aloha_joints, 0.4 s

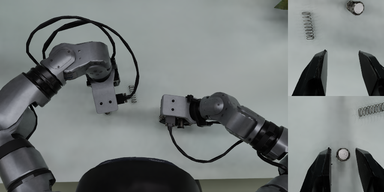R joints -38 -56 50 -20 30 31 38, 218 -45 46, 4 67 -74, 100 -6 0, 31. L joints -83 50 -74 15 12 -37 -79, 288 104 83, -1 0 -100, -20 98 1, 41. Camera 99 7 718, 24 0 -97, 0 -100 0
[-1.441, 0.877, -1.298, 0.254, 0.213, -0.644, -1.378, 0.51, -0.671, -0.975, 0.873, -0.345, 0.521, 0.538, 0.659, 0.38]

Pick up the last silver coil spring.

[-1.459, 0.811, -1.302, 0.307, 0.213, -0.631, -1.385, 0.51, -0.677, -1.044, 0.827, -0.400, 0.570, 0.555, 0.687, 0.40]
